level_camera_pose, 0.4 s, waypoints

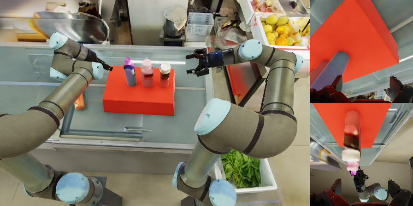R 153 680 647, -94 33 7, -5 7 -100, 88. L -276 780 733, 46 83 32, -72 14 68, 87. Camera 1056, 0 85 53, 100 0 0
R538670412406533507495507400088 L431695433546583532428514568087

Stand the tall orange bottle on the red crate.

L385731440515599503401515498088
